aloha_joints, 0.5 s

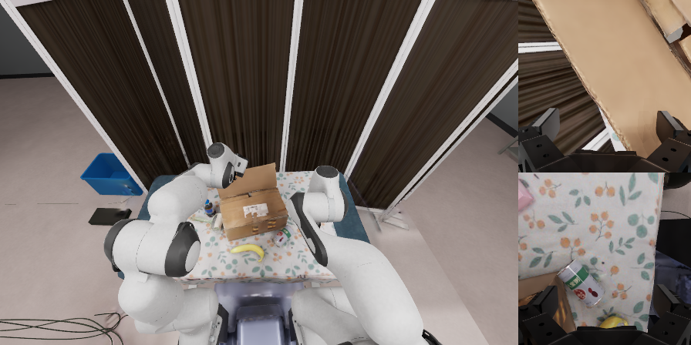R joints 1 -41 0 -154 0 112 45, 323 -245 313, -1 0 -100, -100 -2 1, 85. L joints 7 1 -21 -125 -5 155 58, 625 88 320, 45 -15 -88, -80 36 -48, 85. Camera -105 -25 1141, 66 0 -76, -2 -100 -2
[0.130, 0.019, -0.373, -2.189, -0.080, 2.706, 1.017, 1.00, 0.012, -0.723, 0.000, -2.688, -0.001, 1.952, 0.777, 1.00]

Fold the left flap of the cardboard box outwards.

[0.077, 0.411, -0.359, -1.675, 0.045, 2.293, 1.193, 1.00, 0.012, -0.723, 0.000, -2.688, -0.001, 1.952, 0.777, 1.00]
